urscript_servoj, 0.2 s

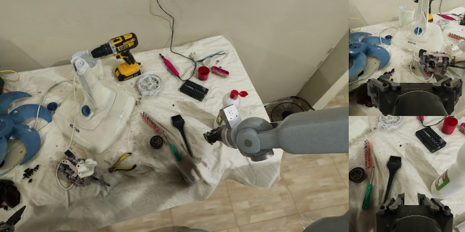R joints -108 -48 57 131 144 -8 35, 436 -163 84, 49 15 -86, 26 -97 -1, 30. L joints 143 -52 -113 -120 -52 34 51, 299 475 165, 75 -28 -60, -36 -93 -1, 102. Camera 95 33 846, 50 -10 -86, -19 -98 0
servoj([-1.8901, -0.8372, 1.0019, 2.2805, 2.5050, -0.1329, 0.6100]) # right
rq_move(181) # right
servoj([2.5003, -0.9115, -1.9804, -2.1021, -0.9047, 0.6020, 0.8972]) # left
rq_move(0) # left

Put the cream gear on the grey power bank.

servoj([-1.9654, -0.9404, 1.0877, 2.2197, 2.5596, -0.0968, 0.6225]) # right
rq_move(180) # right
